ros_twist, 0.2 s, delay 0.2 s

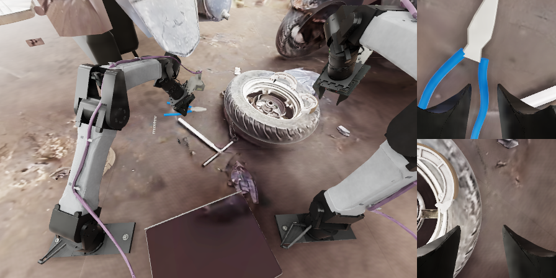R 339 -415 204, 25 -56 -79, -78 -60 17, 50. L 491 79 19, 14 -49 -86, -96 -29 0, 31. Camera -81 10 551, 61 -5 -79, -5 -100 2

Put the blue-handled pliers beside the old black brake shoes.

right_twist: {linear: {x: 0.000, y: 0.000, z: 0.000}, angular: {x: 0.00, y: 0.00, z: 0.00}}
right_gripper: {position: 0.051}
left_twist: {linear: {x: 0.000, y: -0.003, z: 0.000}, angular: {x: 0.00, y: 0.00, z: -0.01}}
left_gripper: {position: 0.027}
